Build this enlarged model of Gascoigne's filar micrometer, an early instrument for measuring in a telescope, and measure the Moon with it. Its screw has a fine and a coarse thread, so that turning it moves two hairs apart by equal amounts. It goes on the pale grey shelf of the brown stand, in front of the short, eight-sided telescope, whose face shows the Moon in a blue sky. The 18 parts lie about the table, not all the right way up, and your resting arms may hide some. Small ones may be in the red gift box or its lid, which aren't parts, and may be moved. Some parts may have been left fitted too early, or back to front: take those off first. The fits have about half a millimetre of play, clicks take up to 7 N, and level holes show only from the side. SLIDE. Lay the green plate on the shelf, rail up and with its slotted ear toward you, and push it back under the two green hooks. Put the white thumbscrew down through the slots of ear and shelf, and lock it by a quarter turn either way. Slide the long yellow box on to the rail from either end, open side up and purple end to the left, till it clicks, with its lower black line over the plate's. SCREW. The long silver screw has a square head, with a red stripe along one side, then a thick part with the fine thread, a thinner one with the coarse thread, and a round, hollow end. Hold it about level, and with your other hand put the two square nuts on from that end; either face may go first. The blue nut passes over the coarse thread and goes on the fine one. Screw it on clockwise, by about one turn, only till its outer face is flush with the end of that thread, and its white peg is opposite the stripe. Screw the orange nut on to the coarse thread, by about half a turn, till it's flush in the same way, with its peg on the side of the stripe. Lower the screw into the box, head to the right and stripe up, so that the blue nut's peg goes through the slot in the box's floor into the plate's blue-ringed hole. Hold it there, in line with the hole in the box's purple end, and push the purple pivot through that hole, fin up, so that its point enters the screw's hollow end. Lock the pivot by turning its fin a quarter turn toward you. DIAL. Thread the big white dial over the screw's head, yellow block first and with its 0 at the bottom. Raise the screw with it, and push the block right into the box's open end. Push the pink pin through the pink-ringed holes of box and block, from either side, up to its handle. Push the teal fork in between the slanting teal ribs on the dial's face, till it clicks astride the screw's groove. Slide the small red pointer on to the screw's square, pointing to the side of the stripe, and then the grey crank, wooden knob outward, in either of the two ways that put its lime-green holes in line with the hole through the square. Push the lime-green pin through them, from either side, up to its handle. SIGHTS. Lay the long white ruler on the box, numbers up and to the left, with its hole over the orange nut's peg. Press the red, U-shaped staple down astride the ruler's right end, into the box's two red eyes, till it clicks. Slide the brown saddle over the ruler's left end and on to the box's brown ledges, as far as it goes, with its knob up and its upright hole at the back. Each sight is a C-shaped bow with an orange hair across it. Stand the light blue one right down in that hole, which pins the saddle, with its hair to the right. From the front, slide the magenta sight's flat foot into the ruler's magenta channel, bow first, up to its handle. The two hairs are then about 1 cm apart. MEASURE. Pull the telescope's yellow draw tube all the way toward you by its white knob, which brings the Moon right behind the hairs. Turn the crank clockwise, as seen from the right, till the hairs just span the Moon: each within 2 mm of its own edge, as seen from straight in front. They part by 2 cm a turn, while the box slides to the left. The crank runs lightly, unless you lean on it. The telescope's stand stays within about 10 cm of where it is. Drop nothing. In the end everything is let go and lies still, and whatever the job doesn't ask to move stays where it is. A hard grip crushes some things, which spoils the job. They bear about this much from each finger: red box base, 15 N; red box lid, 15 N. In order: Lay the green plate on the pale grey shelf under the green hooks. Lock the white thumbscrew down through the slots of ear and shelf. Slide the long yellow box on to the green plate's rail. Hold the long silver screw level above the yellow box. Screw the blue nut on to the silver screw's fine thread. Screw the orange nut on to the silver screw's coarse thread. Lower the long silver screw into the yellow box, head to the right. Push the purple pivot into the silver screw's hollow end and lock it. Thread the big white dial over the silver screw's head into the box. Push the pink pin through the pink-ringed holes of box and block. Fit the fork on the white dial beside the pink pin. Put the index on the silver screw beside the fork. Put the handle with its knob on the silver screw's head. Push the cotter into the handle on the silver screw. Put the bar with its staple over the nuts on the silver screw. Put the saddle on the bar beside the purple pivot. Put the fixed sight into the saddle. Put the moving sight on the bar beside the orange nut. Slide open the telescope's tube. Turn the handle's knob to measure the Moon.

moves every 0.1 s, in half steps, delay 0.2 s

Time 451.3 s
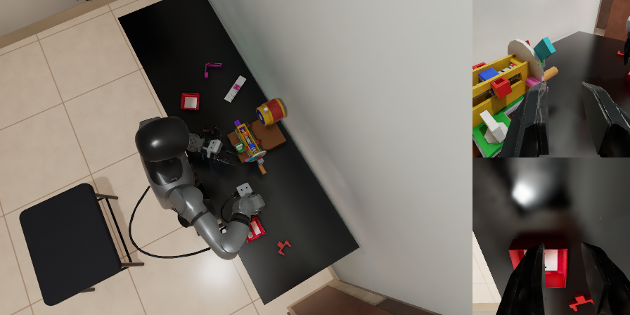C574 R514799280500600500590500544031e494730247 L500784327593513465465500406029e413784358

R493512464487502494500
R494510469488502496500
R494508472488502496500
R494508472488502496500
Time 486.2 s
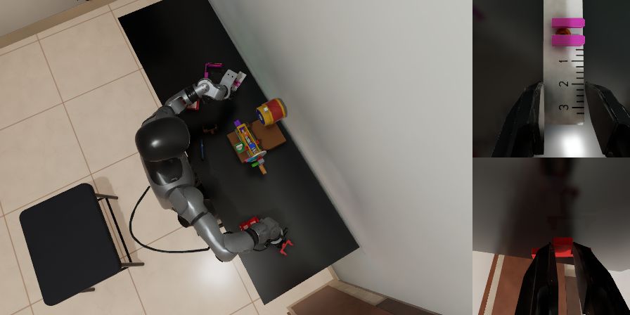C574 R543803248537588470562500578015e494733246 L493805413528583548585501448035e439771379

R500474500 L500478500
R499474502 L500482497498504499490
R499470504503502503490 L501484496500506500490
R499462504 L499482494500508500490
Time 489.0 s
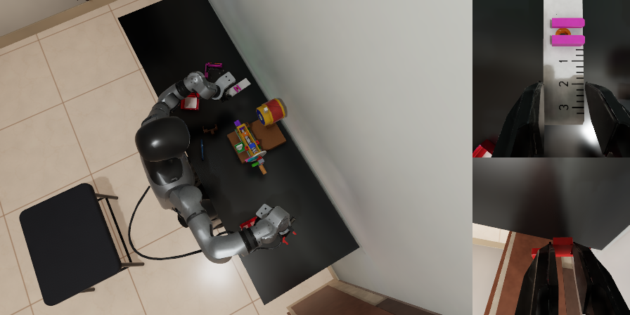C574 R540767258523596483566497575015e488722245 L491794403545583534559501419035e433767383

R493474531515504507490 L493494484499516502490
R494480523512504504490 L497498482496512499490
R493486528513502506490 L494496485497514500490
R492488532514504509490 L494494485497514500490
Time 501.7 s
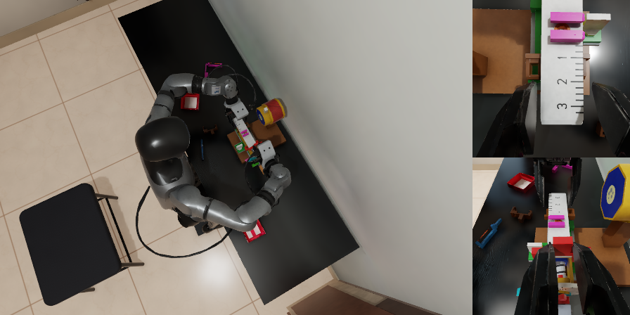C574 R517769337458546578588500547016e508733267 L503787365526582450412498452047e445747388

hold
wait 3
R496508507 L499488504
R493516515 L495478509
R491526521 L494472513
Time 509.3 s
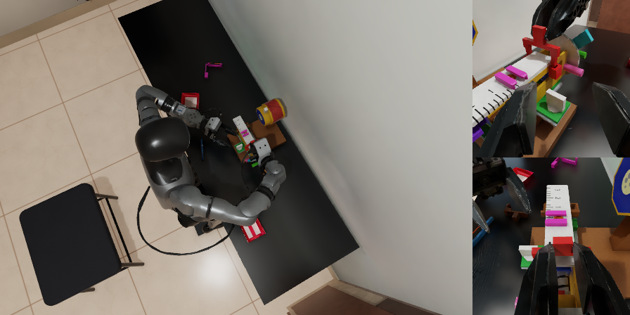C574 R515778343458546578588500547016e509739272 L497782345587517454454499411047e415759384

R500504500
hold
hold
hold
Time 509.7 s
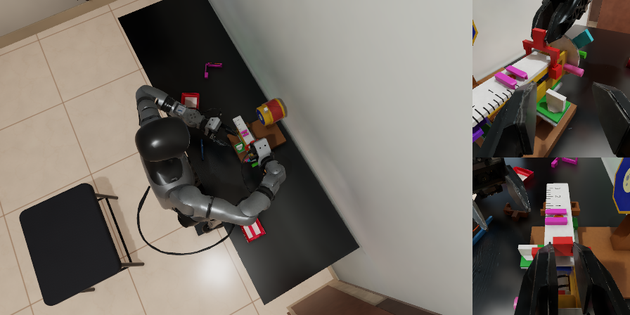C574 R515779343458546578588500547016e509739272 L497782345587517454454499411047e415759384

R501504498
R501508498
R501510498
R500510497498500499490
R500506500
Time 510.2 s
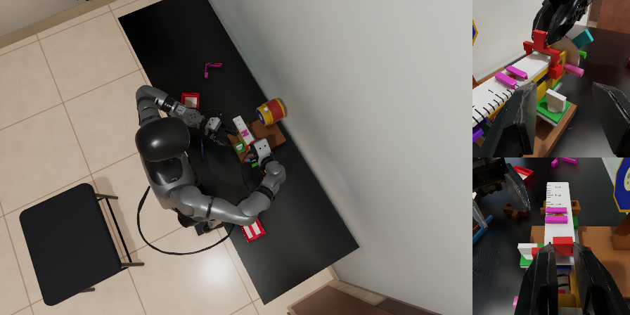C574 R515780343458546578588499548016e509740272 L497782345587517454454499411047e415759384

R500508497
R500512497
R500514497
R500516497
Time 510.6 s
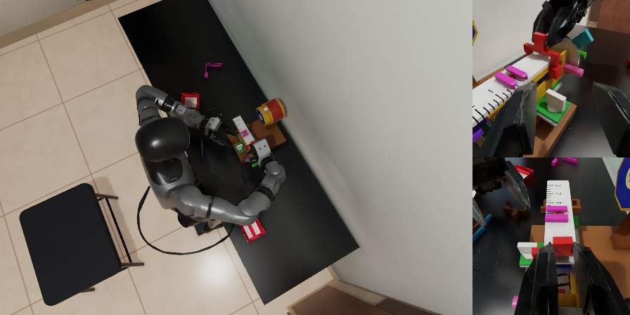C574 R515780343458545579588499548016e509740273 L497782345587517454454499411047e415759384

R498516496
R498514496
R498514496494502501490
R500514497494502501490
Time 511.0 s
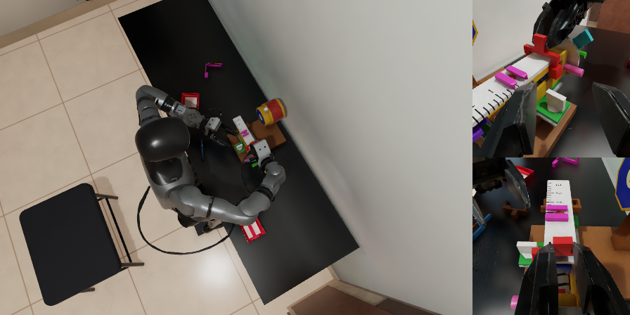C574 R515780343458544579588498548015e509741273 L497782345587517454454499411047e415759384

R500514497494502501490
R500508497
R500506497
R500506497
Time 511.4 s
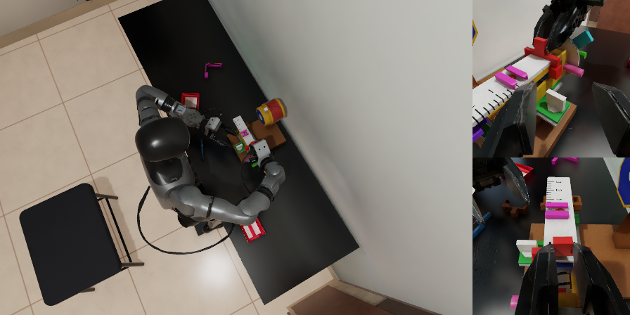C574 R515781343458545579588498548015e509741273 L497782345587517454454499411047e415759384

R500506497
R500506497
R500504497
R501504498
R501504498
R501504498
R498504499
hold
hold
hold
R500502500
R500498500500500500490
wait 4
R500500500500500500514
R500500500500500500510
R500498500500500500507
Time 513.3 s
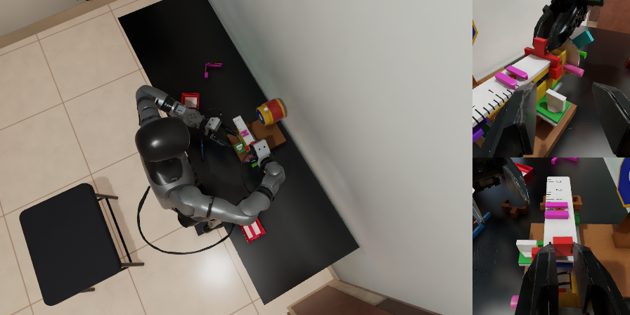C574 R515782343458546578588499547016e509741273 L497782345587517454454499411047e415759384

R500492503
R500492503
R502492504
R500494503
R500494503
R500494503
R502494501
R502496501
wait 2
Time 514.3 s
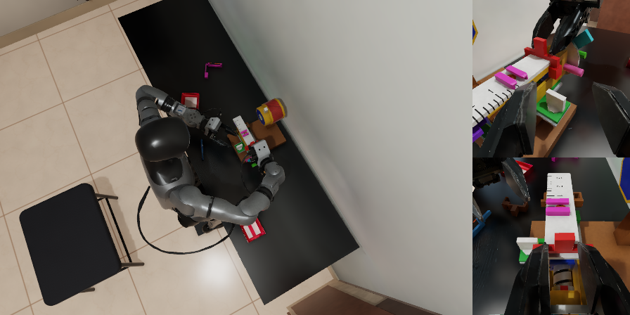C574 R515782343458547578588499547024e509741273 L497782345587517454454499411047e415759384

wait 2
R504490495 L496498512
R507484488 L489496522500500497500
R510480482 L489494532
R507480482 L491490536498500496500
R507480482 L491488536
R507480482 L491490536497502497500
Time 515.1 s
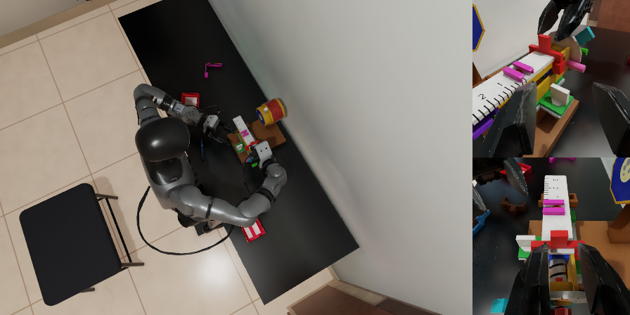C574 R517780341460547579588498547024e508740271 L495782348587517454453500412047e414757384

R507482482 L491490534
R500486487501496498500 L491492536
R494490492504496495500 L490494538498500496500
R491492495505494491500 L491494539
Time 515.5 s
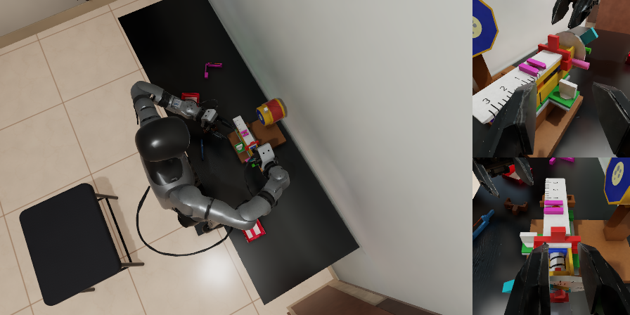C574 R518776337459547579588498547024e508737269 L493781354586516452451500413047e412753385

R489494494503494490500 L490494541
R491496495502494488500 L490494541
R491494495502494488500 L490494541500500497500
R491496495502494491500 L491496536
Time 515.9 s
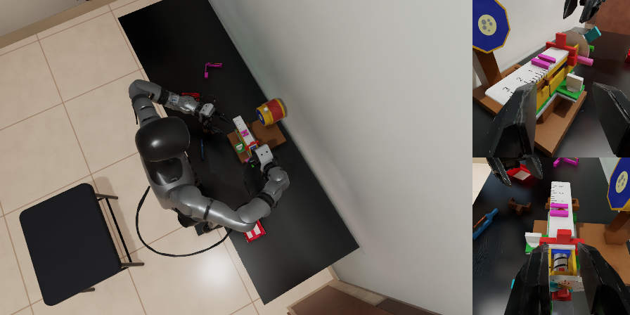C574 R517774336459547578586493550024e508736267 L491780359586514451450500413047e411751385

R489498494503494490500 L491500536
R490500497503494490500 L490502538500498497500
R487502497503494487500 L490504541
R487502497503494487500 L490506544
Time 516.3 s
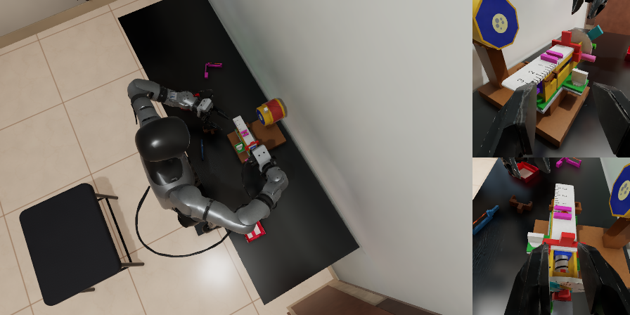C574 R515773336459547578584487552024e507735266 L489780363585513450449500414047e411750385

R485502496503492487500 L489506542500498497500
R487502497503492487500 L489506542
R487502497502494488500 L491506539
R487502497502494488500 L491506539500498497500
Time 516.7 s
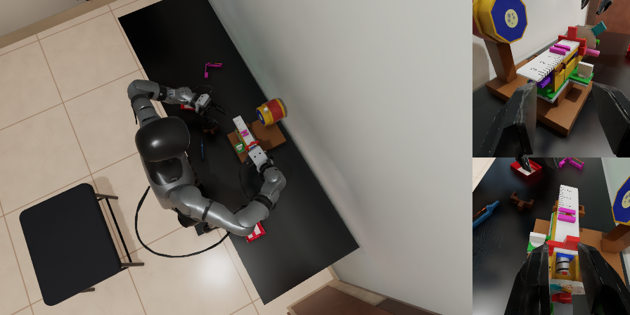C574 R513773335460548578581480555024e506734264 L487782369585512449448500414047e410751385

R487504497503494490500 L490508541
R487504497503492490500 L489508542
R487504497502494488500 L489508542501498498500
R485506496502494488500 L489508542
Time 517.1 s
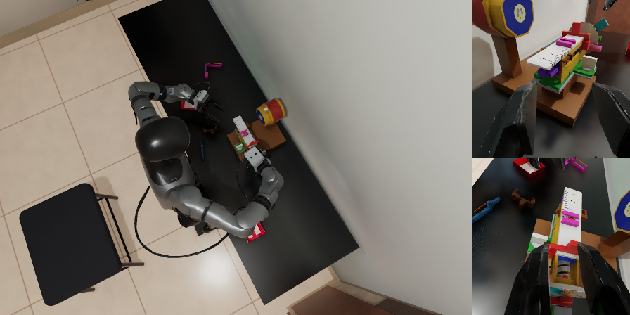C574 R511772335460549577577472558024e506734263 L484784374585510448448499415047e411754384

R485504496502494488500 L490508544500498497500
R487504497502492488500 L489508545
R480504496506488479500 L493504533
R471502497508482471500 L494500523
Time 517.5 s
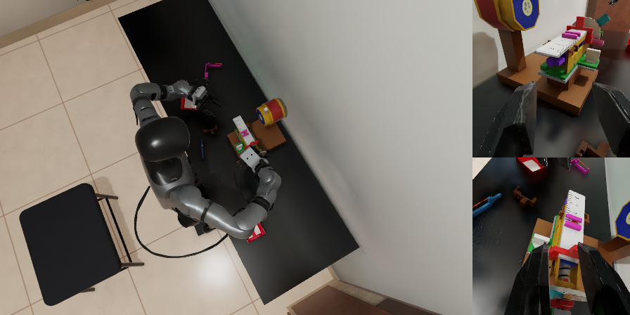C574 R509772335461551577573466559024e505733262 L483785378584509446446499416047e411756384

R474504497507484475500 L499496514
R473506501507482472500 L500496513
R473506504510480469500 L500498513
R468508508509476464500 L500496513
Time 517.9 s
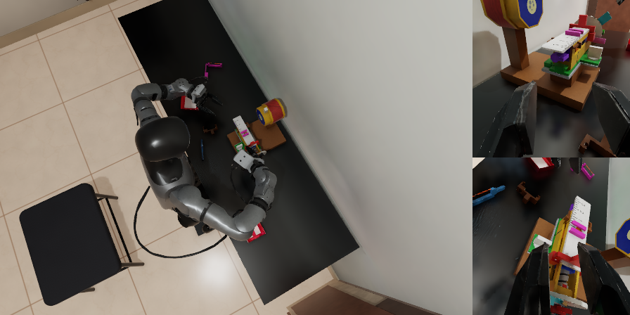C574 R506772335462553576562454563024e505732261 L482786380584509446446499416047e412757383

R468508510510474462500 L501496508
R470512514510472462500 L501498506
R472514516510470462500e505514509
R470514517510470462500e507516511
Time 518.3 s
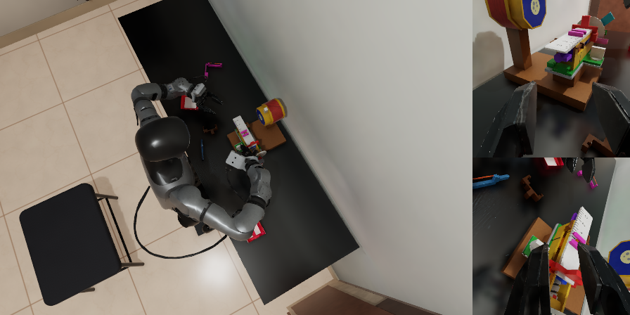C574 R501772336464556574542438567024e505732261 L482786381585509448447500415047e412757383

R473510517512472460500
R473512517512474460500
R473514517510472462500
R473512517510472462500
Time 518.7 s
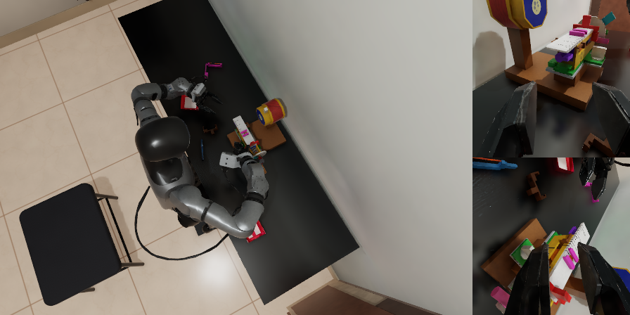C574 R497774339464560572514427567024e506733263 L482786382585509448448500415047e412757383

R475512518510472462500
R473512517512474460500
R472512518512472460500
R475512518512472460500
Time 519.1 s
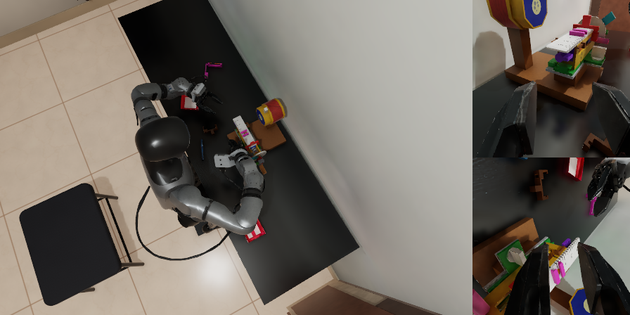C574 R493775342466563570486423563024e507733266 L482786382585509448448500415047e412757383

R475512518512472463500
R476514519512472463500
R476516519510472462500
R478518521510470462500
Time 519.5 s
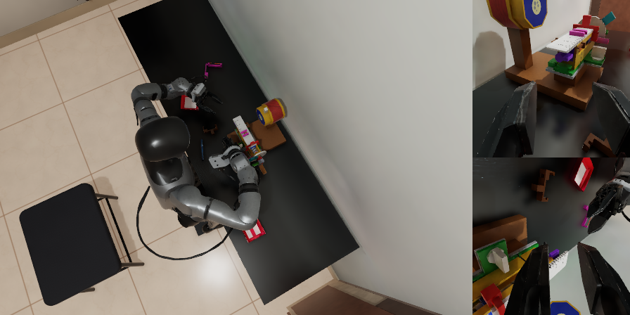C574 R488777345469566569459425553024e508734269 L482786382585509448448500415047e412757383

R480522518508470462500
R483528517506468464500
R485530519506468464500
R490522512503478477500
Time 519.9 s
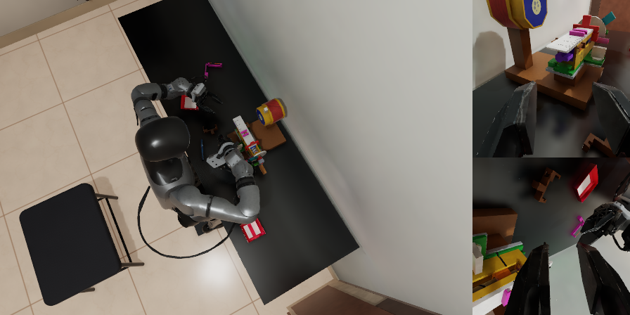C574 R484779348471568568435434539024e509735274 L482786382585509448448500415047e412757383

R493522512503478477500
R489524514503476474500
R490520512503480477500e499516523
R490520512503478477500e499516523
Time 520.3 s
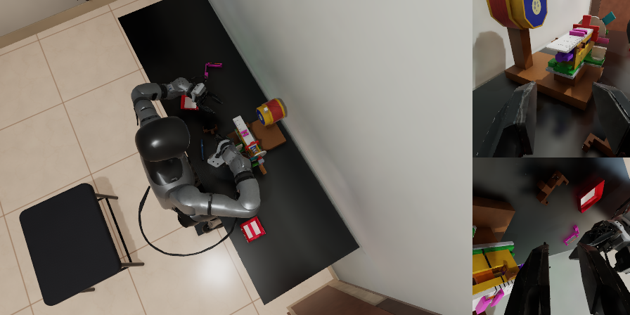C574 R483783351473571565421445526024e510736279 L482786382585509448448500415047e412757383

R490522515504474473500
R491518514505480478500
R491520514505478475500
R489524514504476473500
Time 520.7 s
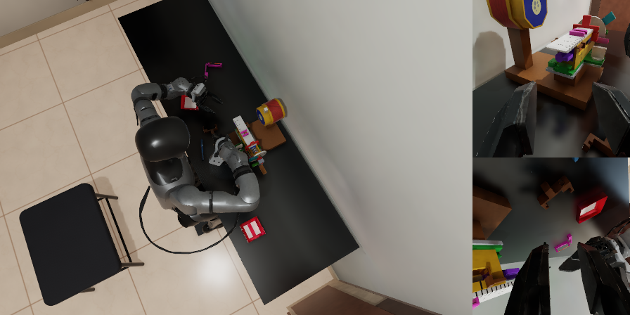C574 R481786353474573563411457513024e510737284 L482786382585509448448500415047e412757383

R490520512502478478500
R491520511503478477500
R490524515504474473500
R490520512505480478500
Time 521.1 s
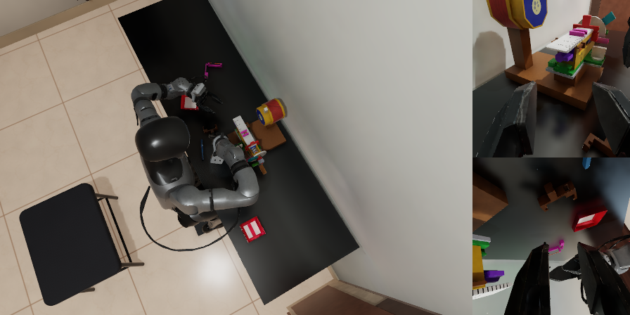C574 R479789356476575562405469501024e509738289 L482786382585509448448500415047e412757383

R491522511502482481500
R494524511502484481500
R490528512504480480500
R492524509503484484500
